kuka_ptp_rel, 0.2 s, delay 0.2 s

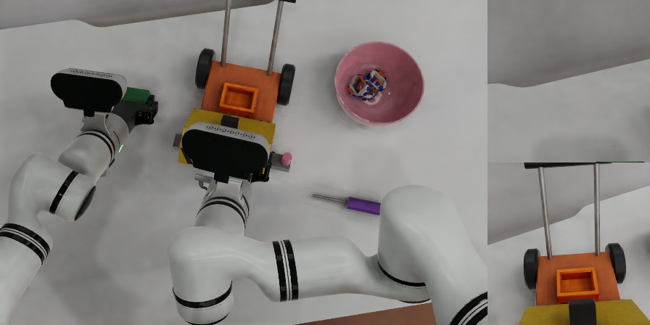R joints 70 129 -136 -74 10 102 107, 385 -27 147, 60 -22 -77, -35 -94 -1, 44. L joints -42 -109 123 47 -32 -27 -23, 529 136 45, 61 -21 -76, -31 -95 1, 42. Camera 152 9 975, 25 -4 -97, -15 -99 0

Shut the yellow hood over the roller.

R: PTP_REL {A1 0.80, A2 0.00, A3 -1.90, A4 1.88, A5 2.13, A6 -1.93, A7 1.45}
R: GRIP(45.2)
L: PTP_REL {A1 -0.52, A2 0.76, A3 2.19, A4 0.03, A5 -0.35, A6 0.58, A7 -2.30}
L: GRIP(0.1)
